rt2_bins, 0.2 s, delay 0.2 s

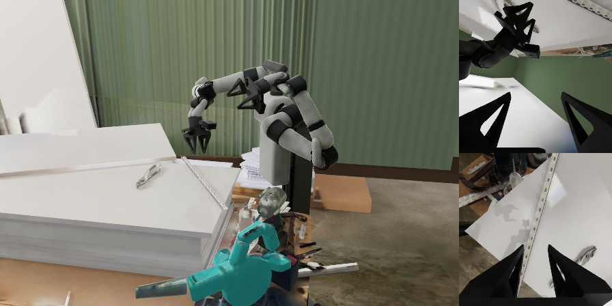R 399 171 310, 2 39 -92, 94 30 14, 43. L 277 245 519, 92 -3 -38, -10 94 -31, 89. Camera 826 1701 880, -32 -88 -34, -94 34 0

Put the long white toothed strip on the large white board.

0 127 133 125 127 131 120 133 128 128 128 128 128 128 3
